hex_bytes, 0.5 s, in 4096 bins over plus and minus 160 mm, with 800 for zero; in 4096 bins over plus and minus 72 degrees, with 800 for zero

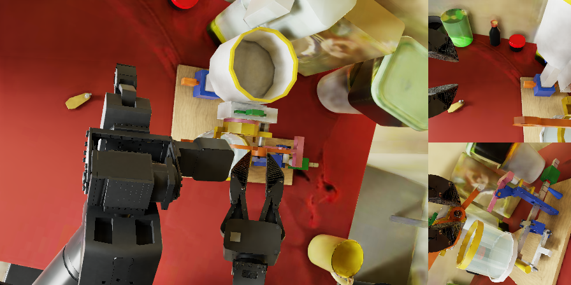R 339 668 -18, 29 41 86, -90 43 10, 24. L 126 706 94, 12 86 50, -7 51 -86, 35. Camera 868, 37 93 1, 93 -37 0

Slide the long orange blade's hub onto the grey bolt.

7E781280D800800800FFF8008008008008008009ED
